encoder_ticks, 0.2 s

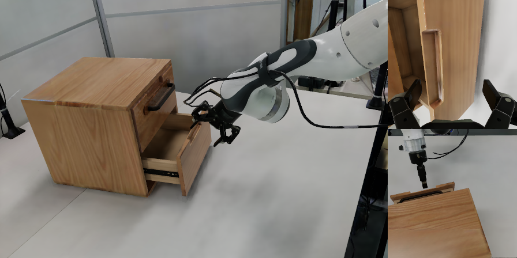R joints -1 5 1 -126 48 166 29, 674 -11 149, 61 19 -76, -73 -22 -64, 88. Camera 128 733 765, 52 -67 -53, -82 -56 -9
2041,2107,2058,614,2599,3937,2381,88

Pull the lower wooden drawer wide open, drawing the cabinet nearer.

2071,2108,2027,647,2371,3871,2610,78
